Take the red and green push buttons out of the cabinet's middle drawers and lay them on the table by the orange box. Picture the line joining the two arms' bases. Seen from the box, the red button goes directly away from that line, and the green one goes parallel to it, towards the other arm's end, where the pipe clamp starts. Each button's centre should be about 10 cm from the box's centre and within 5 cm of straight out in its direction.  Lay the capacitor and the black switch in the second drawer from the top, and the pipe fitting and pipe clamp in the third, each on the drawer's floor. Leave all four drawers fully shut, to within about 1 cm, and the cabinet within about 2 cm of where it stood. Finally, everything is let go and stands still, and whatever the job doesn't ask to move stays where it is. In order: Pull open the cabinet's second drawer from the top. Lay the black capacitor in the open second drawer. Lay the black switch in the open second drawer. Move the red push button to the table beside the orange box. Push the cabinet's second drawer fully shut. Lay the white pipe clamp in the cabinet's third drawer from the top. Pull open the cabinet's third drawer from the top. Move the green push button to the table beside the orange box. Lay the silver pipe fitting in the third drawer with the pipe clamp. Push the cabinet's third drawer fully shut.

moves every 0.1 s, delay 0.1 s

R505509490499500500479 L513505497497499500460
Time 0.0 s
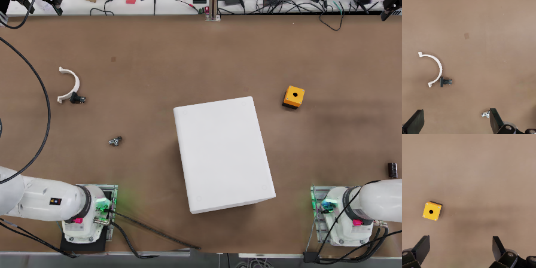C572 R650652394501600499600499495085e644593276 L376651402498600497600502492084e381596287

R510517479498501500479 L527509493495498499460
R515524470498501500480 L540514490493497499460
R519527463499501500495 L549516488491496498460
R520526459500501500500 L552516487491496498460
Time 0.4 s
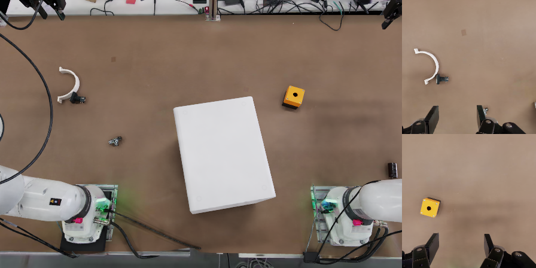C572 R652658391500600495600500493064e645593274 L382654401497600493600502494046e382596288

R521525456 L551516487490496497460
R521524456501500500500 L549514487491495497475
R521524456501500500500 L548513488491495497490
R521525457500499499500 L547511488491495498500
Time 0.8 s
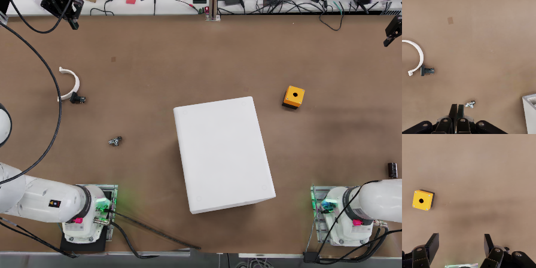C572 R657666380499600492600501490064e646593267 L396660397499599484600500497001e384597291

R521526458500499499500 L548511489491496498500
R520526460 L549510490490496498500
R520526460501499499500 L550510491490495497500
R520526460501500499500 L550510491490495497500
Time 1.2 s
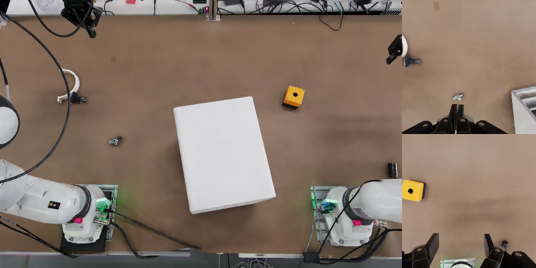C572 R662675370498599489599501489064e647593259 L409665393501597476600499500001e387599294

R520525459501500499500 L549510492491495498500
R520525460501499499500 L549510492491496498500
R520525460501499500500 L549509491490496498500
R520525460501499500500 L550509491490496498500
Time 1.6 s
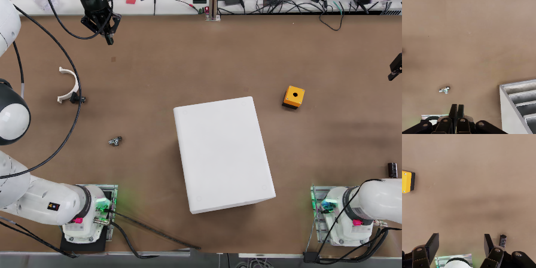C572 R667684359498599486599501487064e647593252 L423670389504595468600498505001e390601298

R520525460501499499500 L550509491490495498500
R519525461501499499500 L550509492490495498500
R518525461501499499500 L549509491490495498500
R518525461501500499500 L549509491490496498500
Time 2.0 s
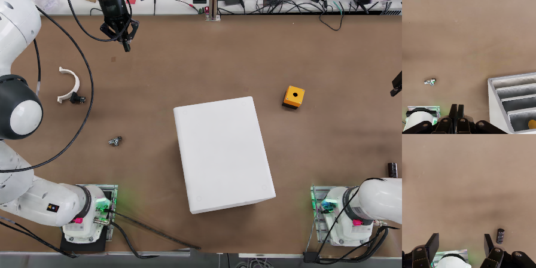C572 R673692349497599483599501486064e647594247 L436674386506591459600497509001e394604303

R519525462 L549509491491496498500
R519525462502499499500 L550509492491496498500
R519525462502499500500 L550508491490496498500
R518525462501499500500 L550508491490496498500
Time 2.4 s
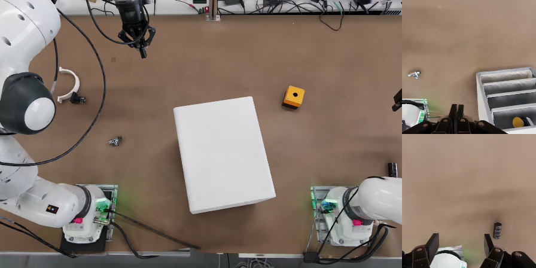C572 R678701338496598481599501485064e647595242 L450679382509587452599496513001e398608308

R518525462 L550509491490496498500
R518525463501500499500 L550509492490496498500
R518525463 L550509491490496498500
R517525463501500499500 L550509492490496498500
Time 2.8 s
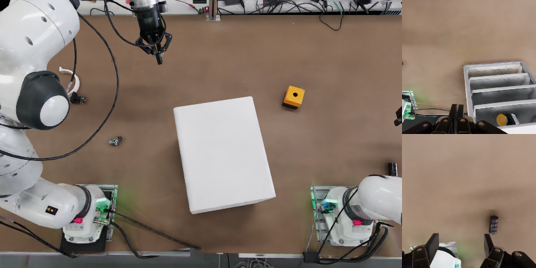C572 R684709328495597478599501483064e646596239 L463684379513583445599496517001e402614313

R517524464 L550508491490496499500
R517524464501499499500 L549508491490496499500
R517525464501499500500 L550508491490496498500
R517525465 L549509491490496498500
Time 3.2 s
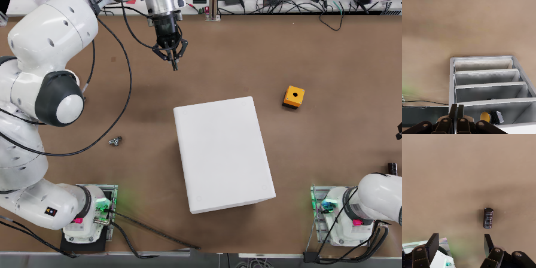C572 R689718317495597476598501481064e645597238 L477688376516577439598497521001e407620318

R517526465501499500500 L548510491490496498500
R517526465501500499500 L546510490490496498500
R517527465 L545511489490496498500
R517529467500500499500 L543512487490496498500
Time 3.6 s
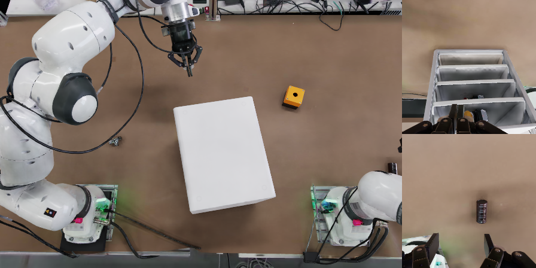C572 R694725306494597475598501480064e645597237 L490693372520571433597497525001e412628322

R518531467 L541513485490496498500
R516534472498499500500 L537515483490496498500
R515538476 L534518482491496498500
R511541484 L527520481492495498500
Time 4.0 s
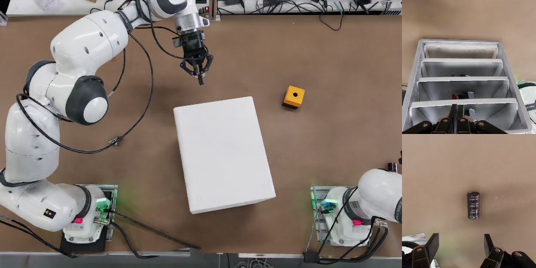C572 R698734298494597475598501479064e645596239 L500699367522564427596499528001e415634324

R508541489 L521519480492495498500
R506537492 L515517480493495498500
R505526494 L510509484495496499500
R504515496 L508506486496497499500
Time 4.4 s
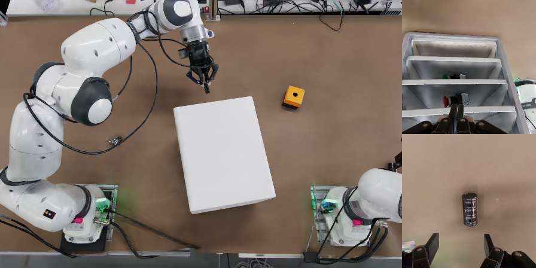C572 R699744295493596474598501478064e650594249 L505706362525559423595500530001e417637325

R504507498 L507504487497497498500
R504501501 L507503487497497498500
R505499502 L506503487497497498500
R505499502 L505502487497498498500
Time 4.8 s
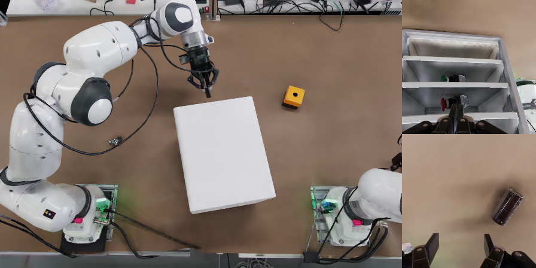C572 R699747294493596472598501478064e652593255 L506710359526556421595501532001e417637325

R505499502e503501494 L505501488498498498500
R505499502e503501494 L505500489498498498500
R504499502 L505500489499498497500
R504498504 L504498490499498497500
